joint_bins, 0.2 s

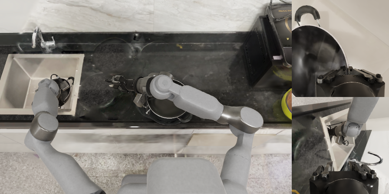R joints 19 67 -44 93 -10 0 -40, 539 233 614, 33 82 -47, 17 44 88, 39. L joints 153 47 -68 -37 -59 18 46, 590 585 253, 15 12 -98, -75 -63 -19, 2. Camera 25 33 1555, 43 2 -90, 1 -100 -2

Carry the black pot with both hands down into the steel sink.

128 128 128 128 128 128 128 115 128 128 128 128 128 128 128 2
